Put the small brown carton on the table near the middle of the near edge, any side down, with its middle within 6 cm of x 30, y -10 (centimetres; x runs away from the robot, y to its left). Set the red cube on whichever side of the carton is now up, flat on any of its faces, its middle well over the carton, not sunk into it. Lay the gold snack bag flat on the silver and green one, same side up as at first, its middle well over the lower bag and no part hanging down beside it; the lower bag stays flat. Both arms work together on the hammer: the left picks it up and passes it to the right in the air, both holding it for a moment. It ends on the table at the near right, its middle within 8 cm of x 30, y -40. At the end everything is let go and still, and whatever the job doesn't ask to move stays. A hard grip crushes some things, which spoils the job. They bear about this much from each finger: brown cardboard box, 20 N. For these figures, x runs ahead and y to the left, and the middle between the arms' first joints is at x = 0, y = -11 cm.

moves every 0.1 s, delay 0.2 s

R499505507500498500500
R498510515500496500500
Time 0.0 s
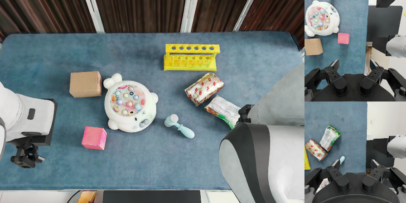C565 R561645291500600499500499400085e562558174 L434644289499600499503499400085e437558172

R497516524500494500500
R497518528500493500500
R497518529500493500500
R497518529500493500500
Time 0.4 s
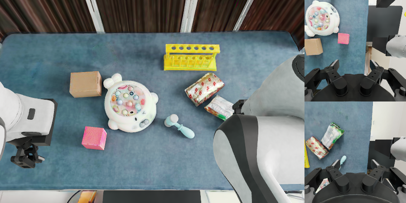C565 R560649296500600499505499400085e562555180 L434644289499600499503499400085e437558172

R497517530500493500500
R497517529500492500500
R497518529500492500500
R497518529500493500500
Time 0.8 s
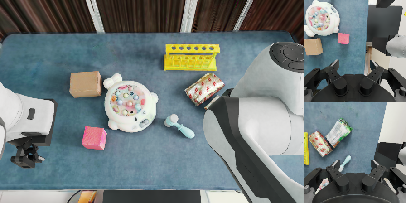C565 R558658309500600499517499401085e563551198 L434644289499600499503499400085e437558172

R497518529500493500500
R497518529500493500500
R497518529500493500500
R497518529500492500500
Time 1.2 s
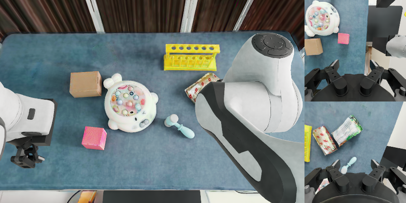C565 R557665319500600499527499404085e562550212 L434644289499600499503499400085e437558172

R496518529500492500500
R496518529500493500500
R496519529500493501500
R496519530500493501500
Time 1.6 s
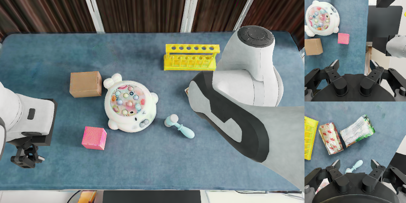C565 R555673332501600499539499408085e560553229 L434644289499600499503499400085e437558172

R496518529501493500500
R496518529501493500500
R496518528500492500500
R497518528499493500500
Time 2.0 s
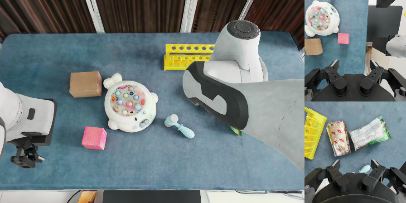C565 R553681344500600500548500412085e559557242 L434644289499600499503499400085e437558172

R498511519500496500500
R498508514500497500500
R498506512500496500500
R498510516500496500500
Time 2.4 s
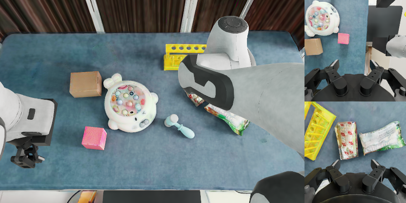C565 R551687353501600500555499417085e558563253 L434644289499600499503499400085e437558172

R499510513500497500500
R500504508
R500502506500498500500
R499504506
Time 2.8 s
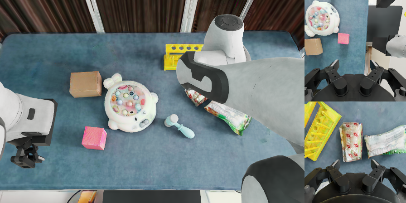C565 R550691357501600500559500419085e558566257 L434644289499600499503499400085e437558172

R499506507500498500500
R499505507
R500503507500498500500
R500504506
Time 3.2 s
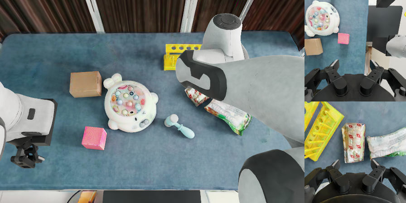C565 R550692360500600500561500421085e558568259 L434644289499600499503499400085e437558172

R500503504
R500501502
hold
hold
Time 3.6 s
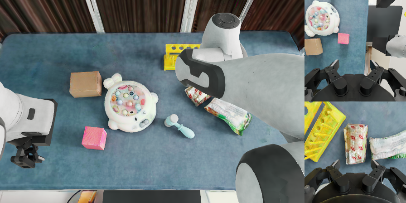C565 R550693361500600500562500422085e558569261 L434644289499600499503499400085e437558172

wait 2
R500507500
R500515500
R501525500500501500500
R501529500
R501528501
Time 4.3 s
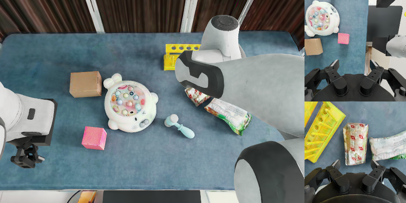C565 R550697361500600499562499422085e558570262 L434644289499600499503499400085e437558172

R500525501
R500521501
R500520501
R500518502
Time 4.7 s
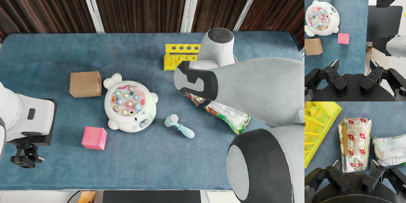C565 R550708361500600499562499421085e557575268 L434644289499600499503499400085e437558172

R500517502
R500509501 L507504504500501499474
R500503501 L514508507499503498474
R500501501501501500460 L524514512499504496477
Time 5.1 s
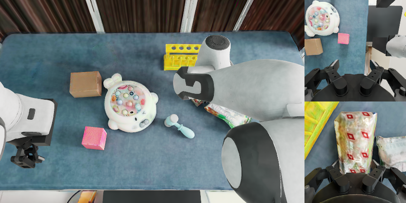C565 R550715361500600499562499421085e557579271 L434644289499600499503499400085e437558172

R500501500501501500460 L527516514499505496486
R500501500500500500460 L528516515499505496495
R500503499500500500460 L528515514499505496500
R500503499500500500460 L528515515499505495500
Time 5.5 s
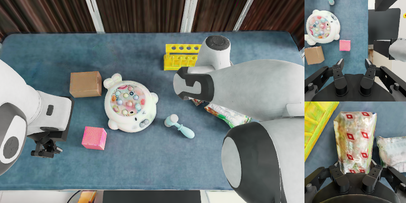C565 R550715362500600500561500421075e557579271 L444649294504600497496498400059e436555180

R500503499500500500460 L528515515499505495500
R500494499 L528516515499505495500
R500486499 L528515515499505496500
R500472499 L526514513498504496500
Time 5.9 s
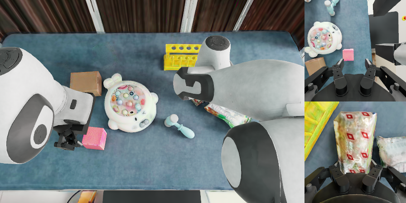C565 R550715362500600500561500421075e557578270 L455656300510599496488497401059e435552191

R500464498 L524513513499504496500
R500472498 L517510510499503497500
R502475497500504500490 L517510509499503497500
R504473496500507500490 L520510510499504496500
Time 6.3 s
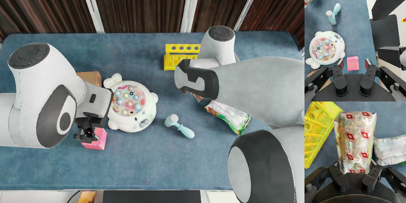C565 R550704362500600500561500421075e558573266 L465662305515599493482496402059e437550203

R504471496500506500490 L519510510500503497500
R505475493500510500490 L520513511499503497500
R508484492500516500490 L525513512499504496500
R511490491500518500490 L530516515499505495500
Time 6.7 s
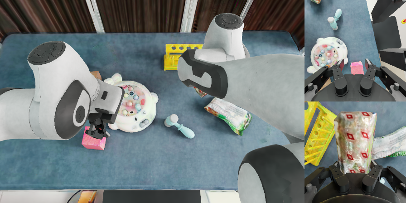C565 R552693361501600500556500417075e558568260 L471666309518598492477496403059e438550210

R510491492500518500490 L529517516499505495500
R509498491500518500490 L527515515499505495500
R509501491500518500490 L527515515499505496500
R509500492500518500490 L529516514499505496500
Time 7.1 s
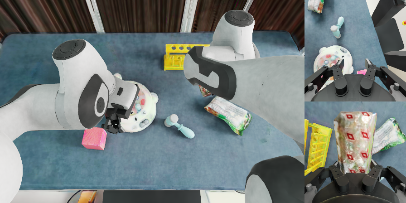C565 R556688358501600500529500404075e559565256 L483672315524597489470496405059e442552223

R510499493501517500490 L529516514499505495500
R509499492501517500490 L527515515498505495500
R509500491501518500490 L527515515498505495500
R509500492500518500490 L529515515499505496500
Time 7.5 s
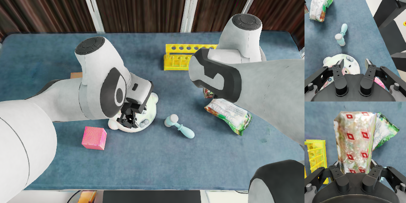C565 R560688355501600499506499400075e559564254 L493678320528595486463497407059e446555233

R509499493500518500490 L529516514499505496500
R510499492500518500490 L528516514499504495500
R510499491500518500490 L528516515498504495500
R509500492501518500490 L523513513499504496500
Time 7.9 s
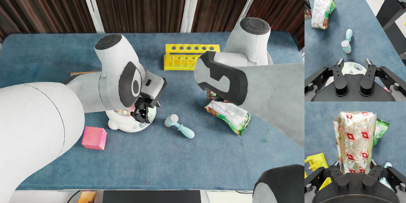C565 R565688352501600499475499403075e559563252 L505686327533593482455498411059e450561245

R509500493501517500490 L520510511499504497500
R509500492501517500490 L510504505
R510500492500518500490 L503501502
R508506493500515500490
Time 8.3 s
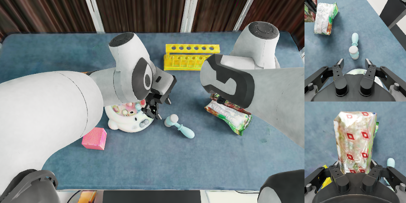C565 R570688349500600499451500413075e560562251 L514691332536591479450500413059e453567254

R505512495500511500490
R503513497501509500490
R502509499501506500490
R501506499
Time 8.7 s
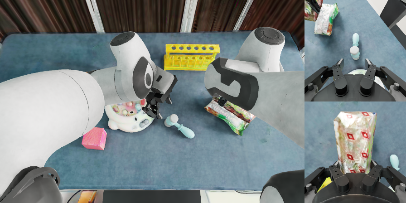C565 R573691346500600499434500425075e560562250 L514691332536591479450500413059e453568254

R500506500
R500508500
R500508501
R500507500
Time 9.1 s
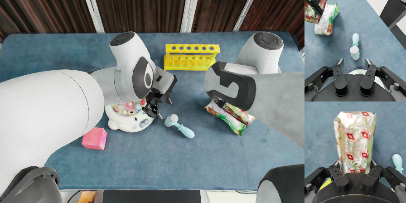C565 R574694346501600499431500427075e560562252 L514691332536591479450500413059e453567254

R500506500
R500504500
hold
hold
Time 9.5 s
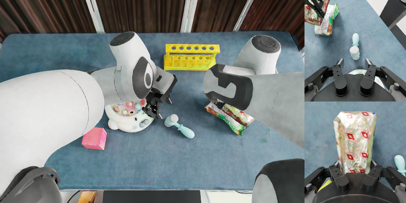C565 R574697346501600499431500427075e560563253 L514691332536591479450500413059e453567254

hold
R499506501 L503507497
R499513500 L506514495
R500517500 L511525493
R501516501 L514529493
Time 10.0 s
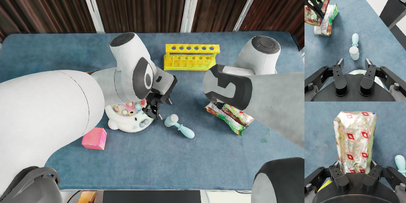C565 R574698346500600500431500427075e560564254 L514692331537591478450499413059e454568255

R500507501500501500514 L514529493
R500502501500501500510 L513527495
R500500501500500500510 L510523496
R500500500500500500506 L508520497
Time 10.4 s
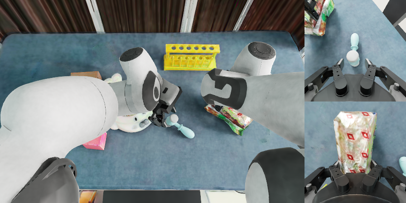C565 R574703346500600500431500428077e560566257 L519703328536591478450499413059e457572259

R500493501 L505510500500500500460
R500487500 L503503502500500500460
R500477500 L502499502500500500460
R500473499 L501501500500500500460
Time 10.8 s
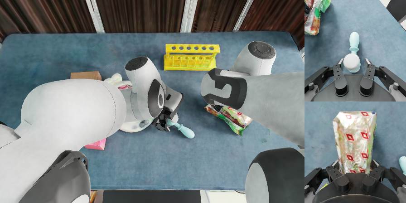C565 R574702346500600500431500428085e560565256 L522710326536591478450499413052e459575262

R499468497 L500502500500500500461
R499466496500499500500 L500502500500500500466
R500472496 L501501501501500500467
R496479488501498502479 L501491501501500500470
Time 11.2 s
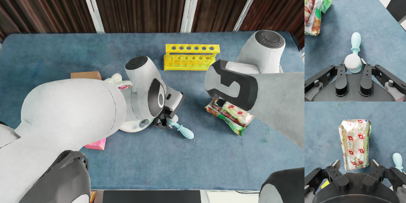C565 R573690346500600500431500428085e560561250 L522710326537590478450499413031e459575261

R491483480502496504479 L501482500500500500477
R487486475504495506481 L501470496500499500484
R488490476504494506491 L501467493500498501490
R491498481503495504500 L501473491
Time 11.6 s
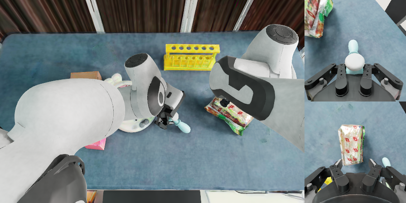C565 R571681341496600502434499424068e562557240 L523705327537590479450500413007e458573259

R490497480503495504500 L504476485500496501500
R487493476504494506500 L506478481500494500500
R491494480503496505500 L504484484500496500500
R492495480504496504500 L505487482500495500500
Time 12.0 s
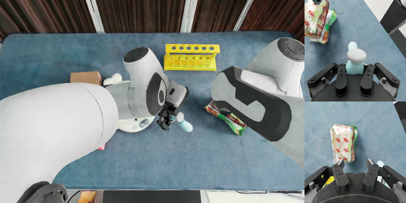C565 R567678332488599506441498419063e563553230 L524693322538590480454499411000e456566251

R488496478504494505500 L507489478500493500500
R483493470505493507500 L509489473501493500500
R485491469505493507500 L508491475501494501500
R486492471505493507500 L503498490500497501500
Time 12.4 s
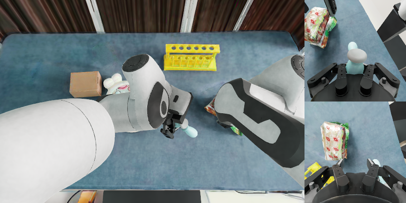C565 R563676322480598509448498414063e565551219 L527687313539590483462499408000e455561243

R486495472504494507500
R490496483502496505500 L500500503
R492496486502497503500
R493496487502496503500
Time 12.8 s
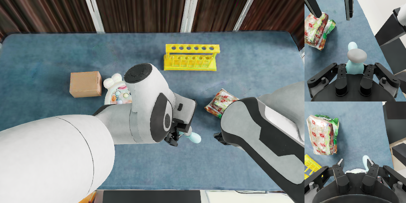C565 R558673312471595513456498410063e567550205 L528685309539591485465500406000e454558238

R491496484503497504500
R494497487502498504500
R496499493
R496499494500498501500
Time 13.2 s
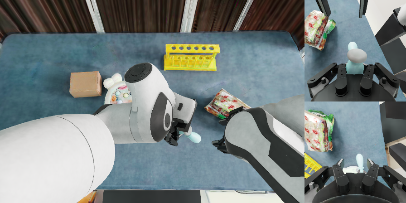C565 R555671305465593514461499408063e569551197 L528685309539591485465499406000e454559238

R496498494501498502500
R495498492501498502500
R496498492501498502500
R495498493501498502500
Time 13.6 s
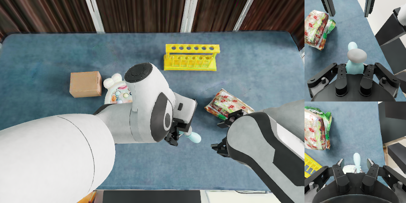C565 R554671303463592514463499407063e570552195 L528685309539591485465499406000e454559238

R497498495
R498500497
hold
hold
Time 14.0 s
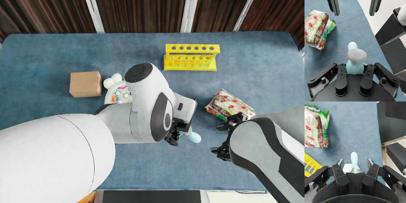C565 R553670301461591514465500406063e571553191 L528685309539591485465499406000e454559238

hold
R496505500504501502500
R494509501509502504500
R492515501514502505500
R490517501516502506500
R487521505516503507500
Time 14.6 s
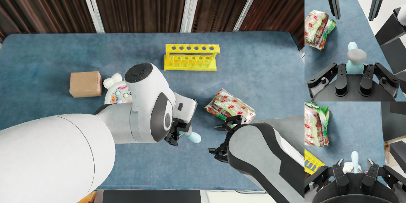C565 R551673301458588523464507407063e575553191 L528685309539591485465499406000e454559238

R485523507514503506500
R490515507509501503500
R492514508504501502500e512501536
R493513509502501502500e494496533
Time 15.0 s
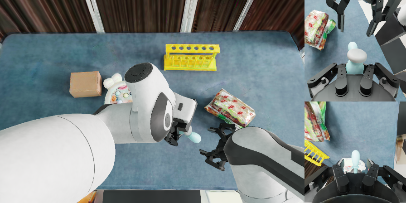C565 R547680302452578540460521411063e588555199 L528685309539591485465499406000e454559238

R493512511
R494508507502500500500
R496505504
R498505504
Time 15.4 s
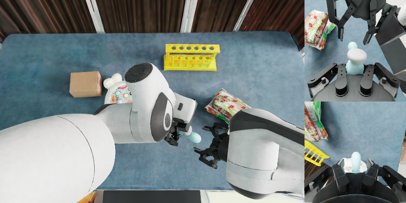C565 R543686305451576543459523412063e588555212 L528685309539591485465499406000e454559238

R496506505
R495506505
R496505505
R498503503
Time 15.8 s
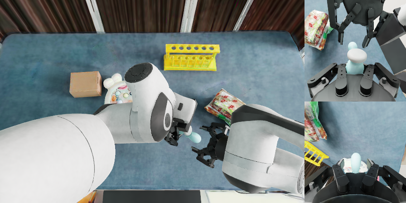C565 R542688306451576543459524412063e583553216 L528685309539591485465499406000e454559238

R499501502500500500460
R499499501500500500460
R500499501500500500460
R500500501500500500460
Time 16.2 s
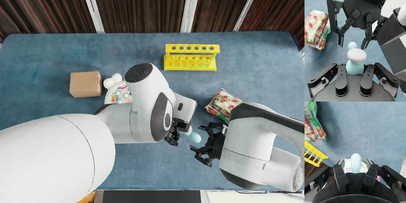C565 R541689307451576544459524412056e580553219 L528685309539591485465499406000e454559238

R499500501500500500460
R499500501500500500466
R500501501500500500471
R501502500500500500471
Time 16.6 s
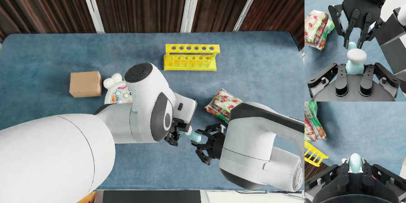C565 R541689307451576544459524412029e579553219 L528685309539591485465499406000e454559238

R501502500500500500471
hold
hold
hold
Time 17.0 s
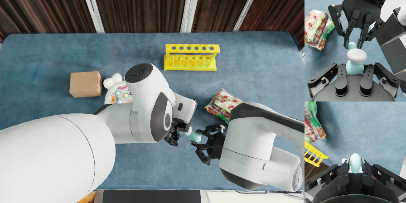C565 R541689307451575544459524412029e579553219 L528685309539591485465499406000e455559239

L500499500500500499540
L500499500500500499540
L500499500500500499540
L499500499500500500540
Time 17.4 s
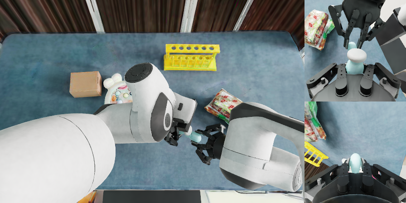C565 R541690307451576544459524412029e579553219 L528685309539591485465499406007e455559238

R498499501 L499500500500500500540
L499500500500500500540
L496492501500500500532
L492484502500500500524
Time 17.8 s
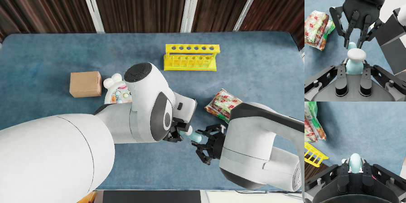C565 R541690307451576543459524412029e579553219 L528685309540591485465500406040e454558238

R507500496498499498490 L487473504500500500516
R513501492495498495490 L484470504500500501507
R514501491495498495490 L486475503
R518501488494497493490 L485477505500501501493
